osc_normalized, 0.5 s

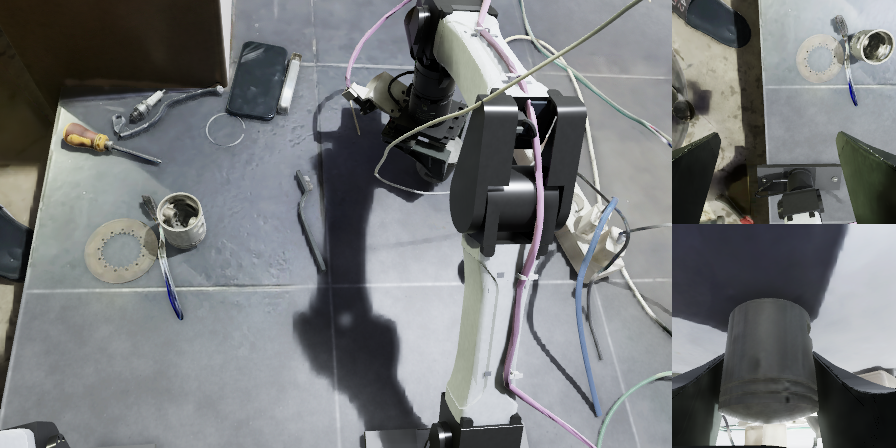R 424 -278 31, -9 -13 -99, 86 -51 -1, 56. L 272 275 303, 45 -2 -89, -1 -100 1, 87. Camera -3 -3 711, 42 -13 -90, -6 -99 12

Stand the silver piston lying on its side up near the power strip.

[-0.009, -0.006, -0.004, -0.003, 0.005, 0.001, 0.65, 0.000, 0.000, 0.000, 0.000, 0.000, 0.000, -1.00]
